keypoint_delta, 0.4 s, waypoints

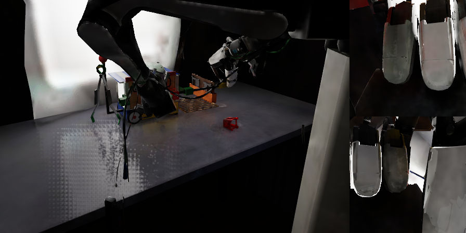R 197 303 1060, -17 98 6, 46 13 -88, 14, tips 41 90 66, 42 50 71, 27 74 5, 41 73 -7, 56 69 -19. L -68 302 912, 41 60 68, -24 -66 72, 30, tips 34 -101 74, 36 -45 77, 19 -74 13, 33 -75 -2, 47 -74 -14. Camera 412, 0 38 92, 100 0 0

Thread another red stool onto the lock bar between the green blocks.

R500500500507502488494498512t500500500i500500500 L510503501498488512506511487t500500500i500500500
